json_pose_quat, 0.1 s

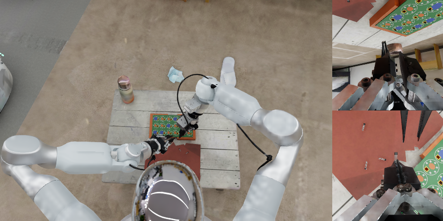R 459 -38 407, -36 33 -87, 69 73 0, 2. L 446 -7 430, 55 -58 -60, 77 63 9, 13. Camera -29 -4 1602, 46 3 -89, 5 -100 -1
{"right": {"position": [0.459, -0.038, 0.407], "rotation": [0.236, -0.357, -0.899, -0.092], "gripper": 0.002}, "left": {"position": [0.446, -0.007, 0.430], "rotation": [0.423, 0.399, 0.799, -0.154], "gripper": 0.013}}

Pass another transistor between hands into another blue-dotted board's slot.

{"right": {"position": [0.459, -0.034, 0.414], "rotation": [0.234, -0.356, -0.900, -0.093], "gripper": 0.000}, "left": {"position": [0.440, -0.013, 0.425], "rotation": [0.457, 0.341, 0.802, -0.177]}}
